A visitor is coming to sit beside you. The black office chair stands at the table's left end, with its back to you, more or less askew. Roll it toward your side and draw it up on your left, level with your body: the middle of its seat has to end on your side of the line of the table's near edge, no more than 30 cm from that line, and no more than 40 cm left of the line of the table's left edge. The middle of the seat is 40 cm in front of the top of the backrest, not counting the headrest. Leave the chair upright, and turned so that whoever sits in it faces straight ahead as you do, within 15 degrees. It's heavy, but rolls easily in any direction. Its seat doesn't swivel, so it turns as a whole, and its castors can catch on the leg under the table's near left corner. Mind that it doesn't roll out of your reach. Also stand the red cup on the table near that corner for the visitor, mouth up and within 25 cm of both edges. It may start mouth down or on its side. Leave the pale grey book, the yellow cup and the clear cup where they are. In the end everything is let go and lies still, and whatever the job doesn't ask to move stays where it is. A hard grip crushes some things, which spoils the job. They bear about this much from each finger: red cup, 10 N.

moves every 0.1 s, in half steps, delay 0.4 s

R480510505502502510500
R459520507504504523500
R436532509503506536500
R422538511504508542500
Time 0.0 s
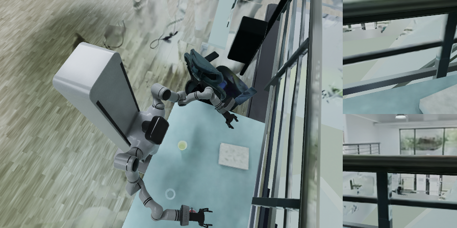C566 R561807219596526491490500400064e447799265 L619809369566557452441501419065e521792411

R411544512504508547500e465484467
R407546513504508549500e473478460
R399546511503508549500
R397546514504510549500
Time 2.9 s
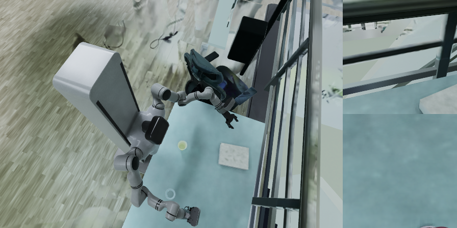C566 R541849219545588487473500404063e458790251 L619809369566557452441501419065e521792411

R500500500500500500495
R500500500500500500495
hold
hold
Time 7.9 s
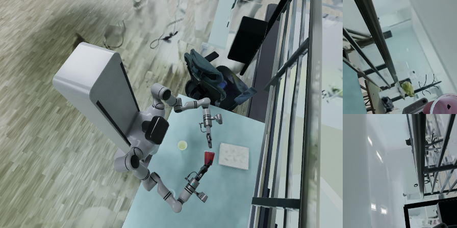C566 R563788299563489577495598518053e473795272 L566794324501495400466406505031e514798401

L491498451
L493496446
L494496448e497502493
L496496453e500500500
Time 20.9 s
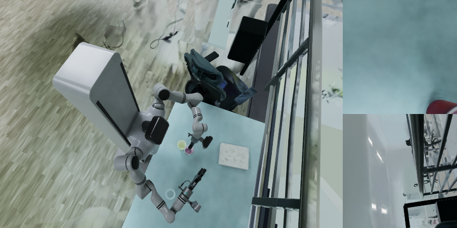C566 R552790287563489577495598518064e464795261 L540847337491599488441485421007e541774398

hold
hold
L500500500495498494500
L502500499492498488500
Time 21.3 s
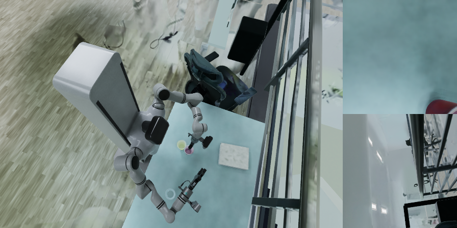C566 R552790287563489577495598518064e464795261 L540847337491599488441485421020e540775399

L502502499486498480500
L505500498480496476500
L503500501479494474500
L505500502478492471500
L502500499479496474500
L503500501483496477500
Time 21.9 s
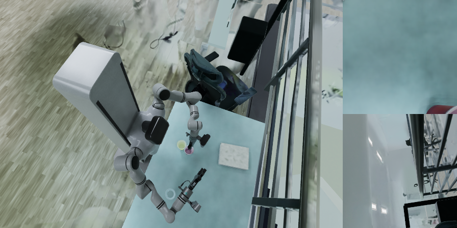C566 R552790287563489577495598518064e464795261 L540847336504597478440485421020e537778405

L503500501488496483500
L499500498491498491500
L501500497494500496495
L497500499497500499495
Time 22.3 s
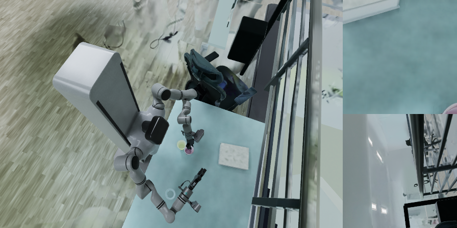C566 R552790287563489577495598518064e464795261 L542847336525591465440486421020e530783414

L498498501500500500494
L498500501500500500494
L499500498500500500495
L499500498500500500495
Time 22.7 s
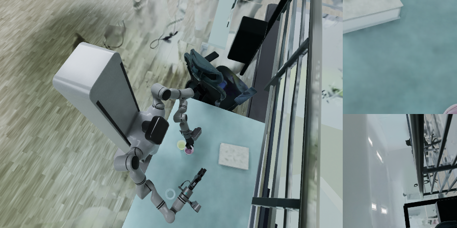C566 R552790287563489577495598518064e464795261 L542847336529588462441485421016e526785418

L500500500500500500495
hold
hold
hold
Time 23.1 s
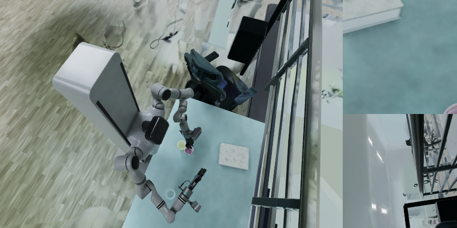C566 R552790287563489577495598518064e464795261 L542847336528588462440485421009e526785418

hold
hold
hold
hold
